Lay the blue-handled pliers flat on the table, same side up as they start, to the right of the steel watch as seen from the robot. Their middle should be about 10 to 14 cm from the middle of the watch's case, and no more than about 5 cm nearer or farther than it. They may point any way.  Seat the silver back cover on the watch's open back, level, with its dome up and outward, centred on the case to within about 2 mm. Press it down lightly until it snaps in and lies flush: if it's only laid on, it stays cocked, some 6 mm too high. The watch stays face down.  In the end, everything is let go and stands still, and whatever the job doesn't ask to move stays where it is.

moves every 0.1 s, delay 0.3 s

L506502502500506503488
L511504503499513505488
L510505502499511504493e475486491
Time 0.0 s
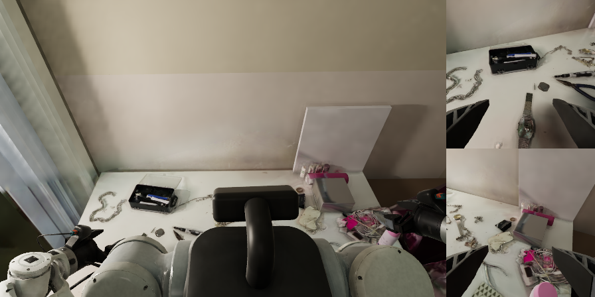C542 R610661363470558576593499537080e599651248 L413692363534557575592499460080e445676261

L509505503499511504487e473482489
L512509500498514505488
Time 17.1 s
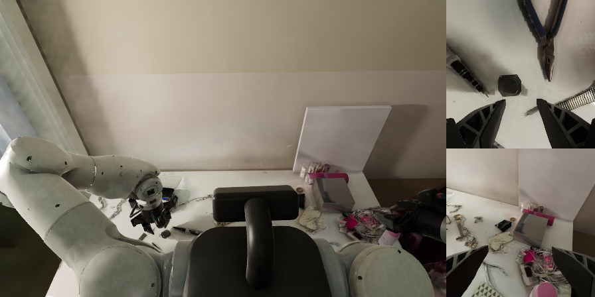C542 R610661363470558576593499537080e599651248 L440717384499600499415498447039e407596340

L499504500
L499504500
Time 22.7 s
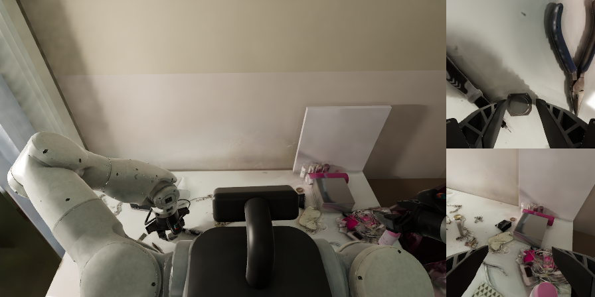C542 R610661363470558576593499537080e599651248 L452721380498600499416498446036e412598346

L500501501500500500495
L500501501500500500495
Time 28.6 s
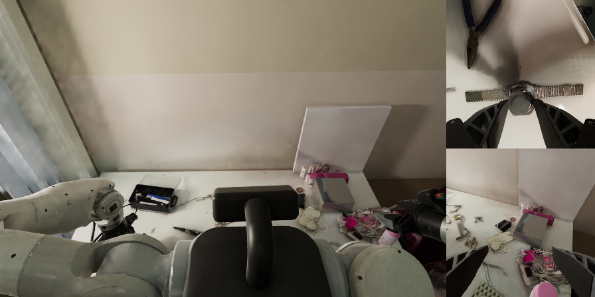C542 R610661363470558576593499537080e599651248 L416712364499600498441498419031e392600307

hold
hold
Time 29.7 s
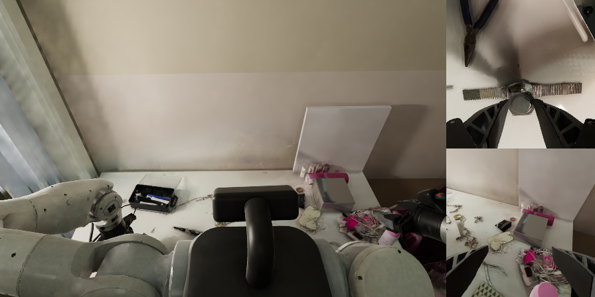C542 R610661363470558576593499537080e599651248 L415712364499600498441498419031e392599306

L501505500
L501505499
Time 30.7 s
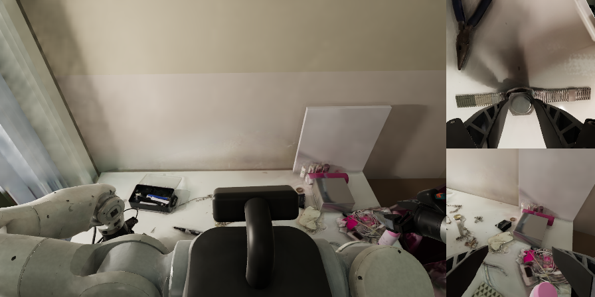C542 R610661363470558576593499537080e599651248 L416717364499600498441498419031e391604306

L500503500
L500504500
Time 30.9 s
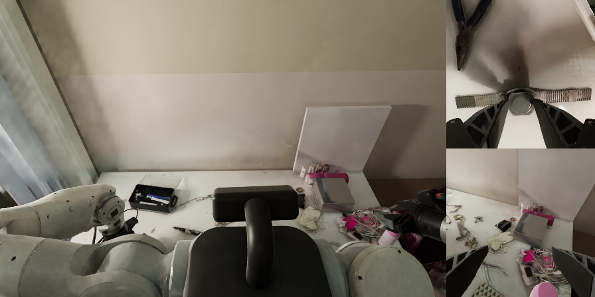C542 R610661363470558576593499537080e599651248 L416717364499600498441498419031e390605306

L501503500
L501502500
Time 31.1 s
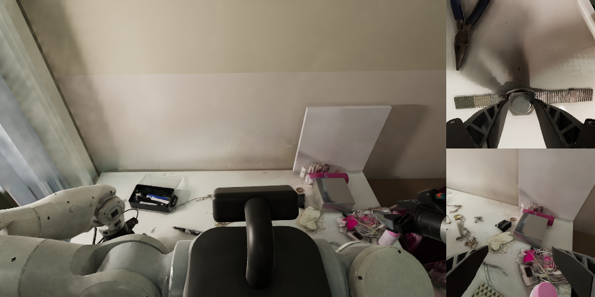C542 R610661363470558576593499537080e599651248 L416718364499600498441498419031e390606306

L500502500
L500502500
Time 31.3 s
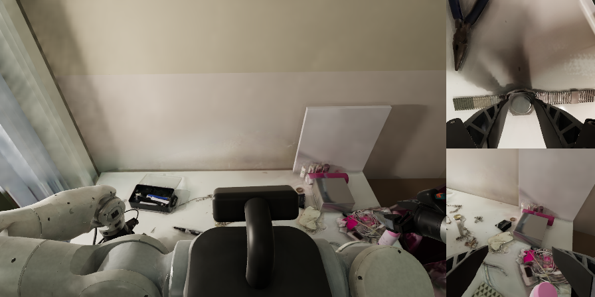C542 R610661363470558576593499537080e599651248 L416718364499600498441498419031e390607306

hold
hold
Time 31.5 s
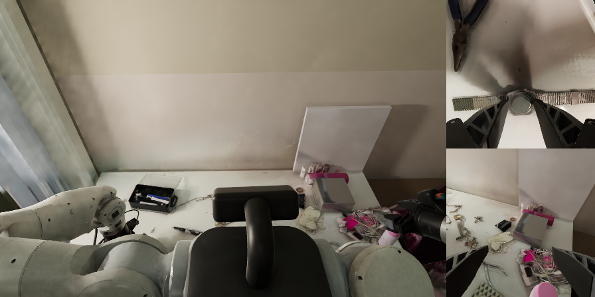C542 R610661363470558576593499537080e599651248 L416719364499600498441498419031e390607306

hold
hold
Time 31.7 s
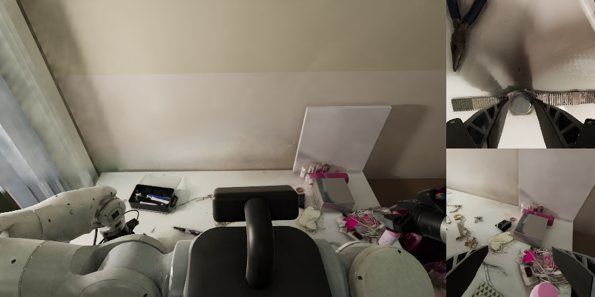C542 R610661363470558576593499537080e599651248 L416719364499600498441498419031e390608306

L500500500501499500514
L500499500501499500513
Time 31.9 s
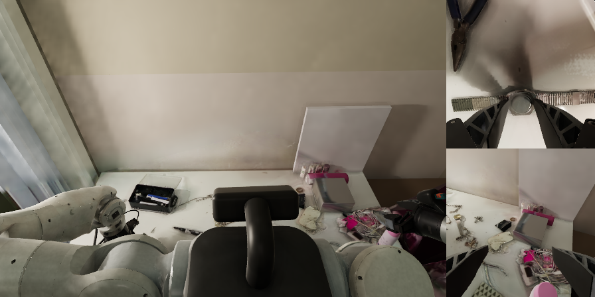C542 R610661363470558576593499537080e599651248 L416719364499600498441498419031e390608306

L500498498500500500508
L500497500
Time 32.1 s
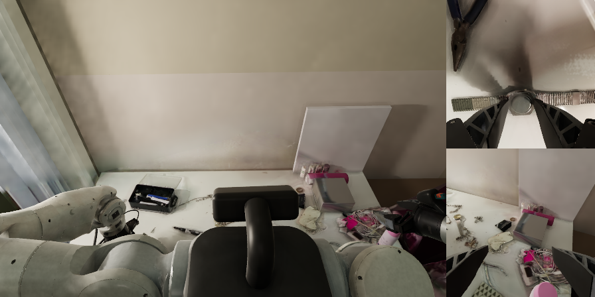C542 R610661363470558576593499537080e599651248 L416719364499600499441498419033e390608306

L500492500
L500487500
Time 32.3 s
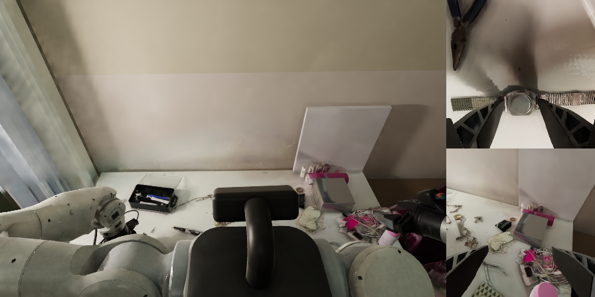C542 R610661363470558576593499537080e599651248 L416719364499600499442498419042e390607306

L500484501
L500490501
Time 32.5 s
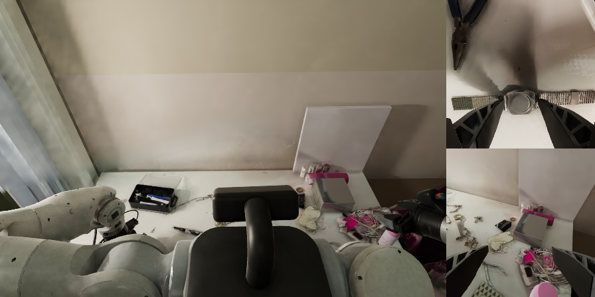C542 R610661363470558576593499537080e599651248 L416718363499600499442498419043e390606306

L500490501
L500487500
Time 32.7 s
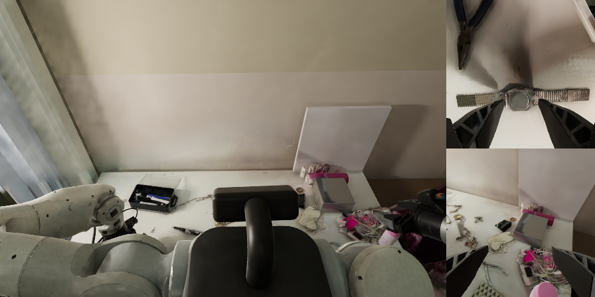C542 R610661363470558576593499537080e599651248 L416715363499600499442498419043e391602306

L500485501
L500485501
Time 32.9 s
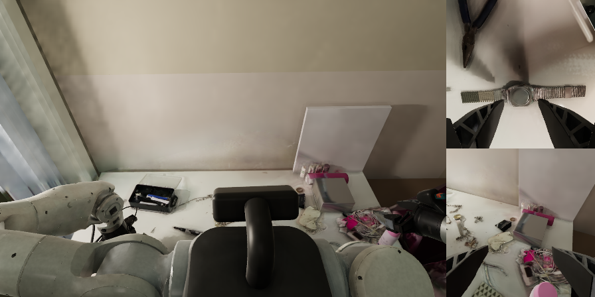C542 R610661363470558576593499537080e599651248 L416714364499600499442498419043e392600306

L500484500
L499485501
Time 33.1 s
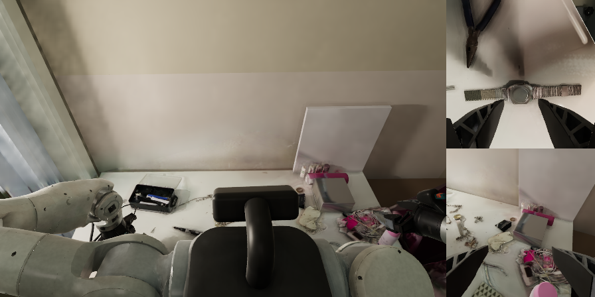C542 R610661363470558576593499537080e599651248 L416711364499600499442498419043e392597306

L499492501
L500497500
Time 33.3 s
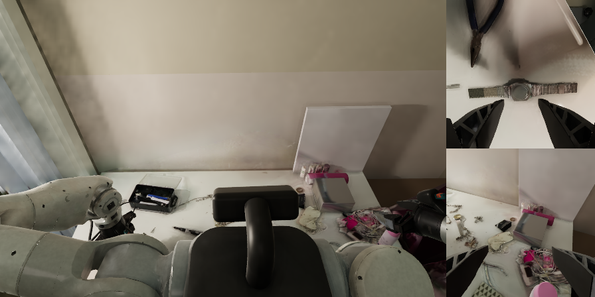C542 R610661363470558576593499537080e599651248 L416708363499600499442498419043e393594306

hold
hold
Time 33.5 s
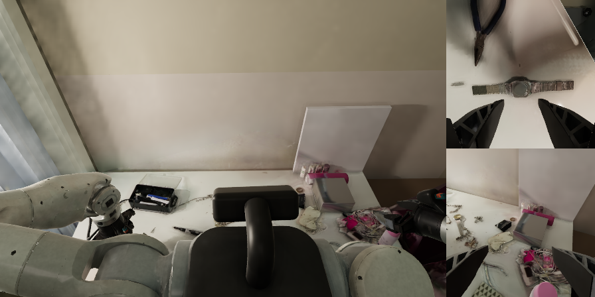C542 R610661363470558576593499537080e599651248 L416705364499600499441498419043e394592306

hold
hold
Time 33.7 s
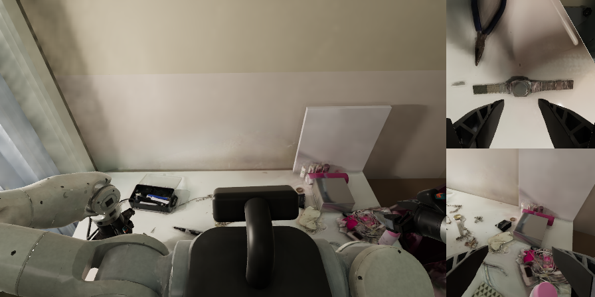C542 R610661363470558576593499537080e599651248 L416705364499600499441498419043e394592305

hold
hold
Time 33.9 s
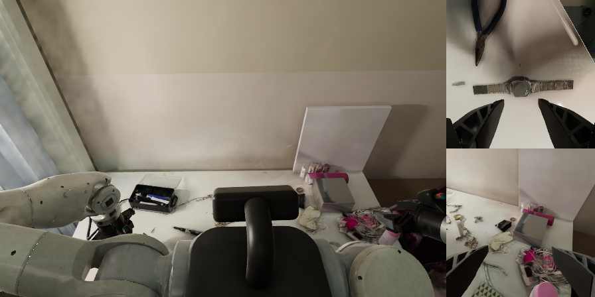C542 R610661363470558576593499537080e599651248 L416705364499600499441498419043e394592305

hold
hold
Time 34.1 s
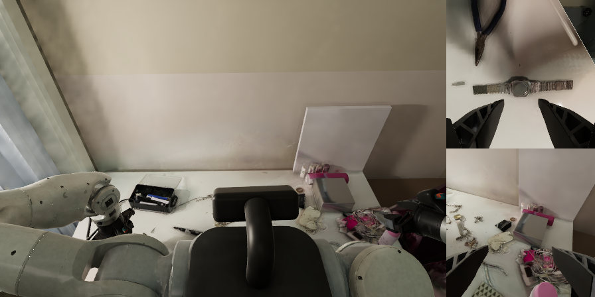C542 R610661363470558576593499537080e599651248 L416705364499600499441499419043e394592305

hold
hold
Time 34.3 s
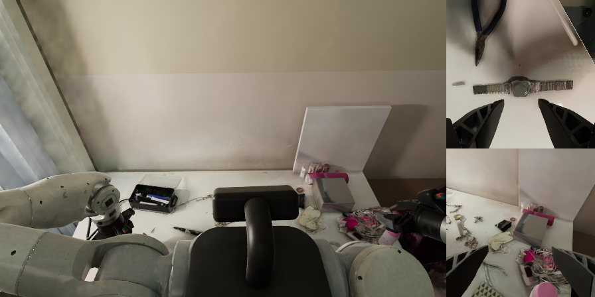C542 R610661363470558576593499537080e599651248 L416705364499600499442499419043e394591305

hold
hold
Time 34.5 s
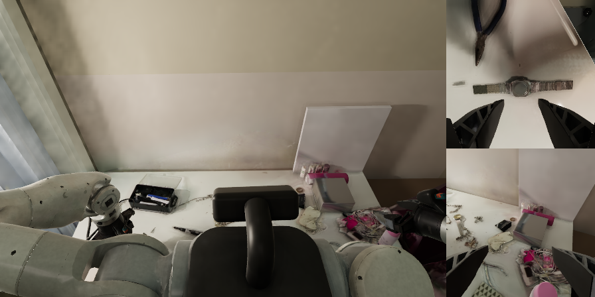C542 R610661363470558576593499537080e599651248 L416705364499600499442499419043e394591305

hold
hold
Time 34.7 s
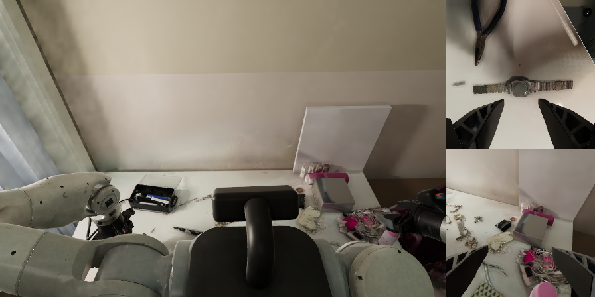C542 R610661363470558576593499537080e599651248 L416705364499600499442499419043e394591305

hold
hold
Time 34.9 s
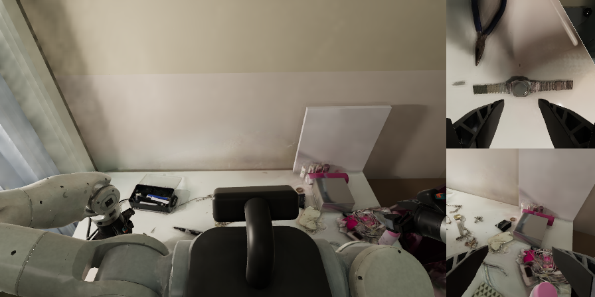C542 R610661363470558576593499537080e599651248 L416705364499600499442499419043e394591305

hold
hold
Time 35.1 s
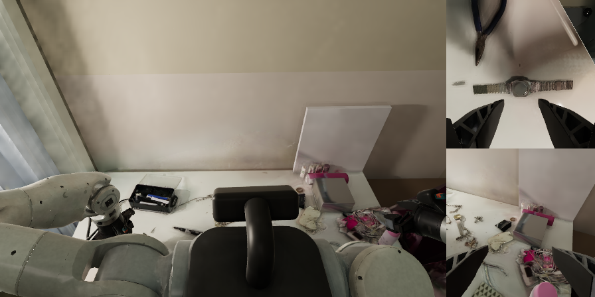C542 R610661363470558576593499537080e599651248 L416705364499600499442499419043e394591305

done
